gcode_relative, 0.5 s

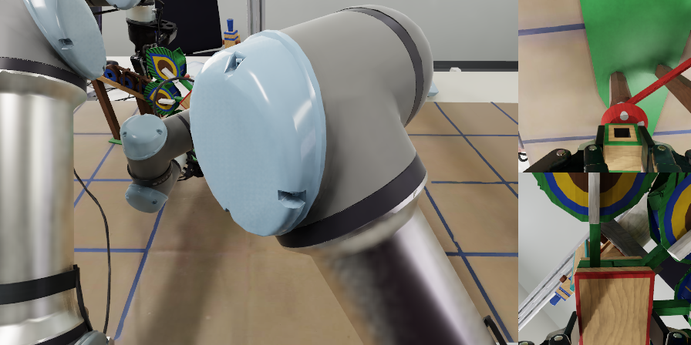R 625 144 193, 98 -19 9, 20 68 -71, 63. L 805 335 202, 2 17 -99, -100 9 0, 32. Camera -67 -31 587, 74 2 -67, 2 -100 -1

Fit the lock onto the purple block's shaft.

T1 G91 G1 X0.7 Y1.7 Z4.5 A17.9 B-5.7 C-1.0 S23.7
T2 G91 G1 X-0.9 Y0.0 Z-2.1 A0.0 B0.2 C0.0 S0.0
